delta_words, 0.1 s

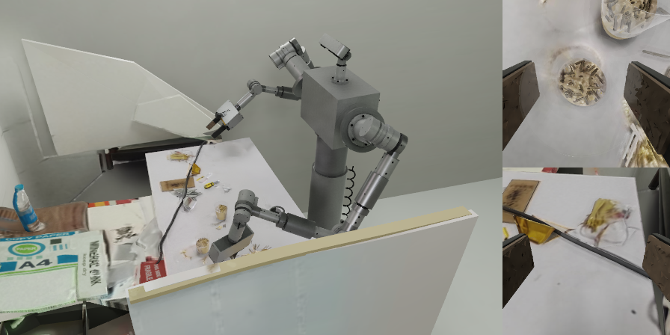R -191 1127 1961, -74 62 -28, -36 0 93, 78. L -95 1216 1185, -22 94 27, 77 0 64, 58. Camera 1267, 0 56 83, 100 0 0

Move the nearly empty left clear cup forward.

R tipaway 0 L up 21 away 1 close 5
